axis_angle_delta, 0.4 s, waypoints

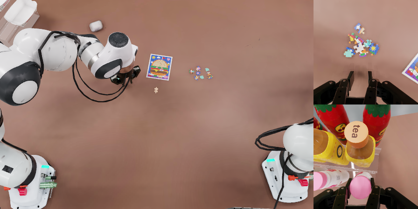R 463 -861 235, -5 -34 -94, -99 11 2, 41. L 392 133 29, -1 1 -100, 38 -93 -1, 30. Camera -187 17 1302, 34 -1 -94, -3 -100 0

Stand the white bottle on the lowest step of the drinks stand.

right position: 0.1 0.4 -1.8; rotation: 0.03 -0.96 0.28 0.9; gripper: 0.1
left position: 0.2 0.5 -0.9; rotation: -0.53 -0.66 -0.54 0.6; gripper: 3.0
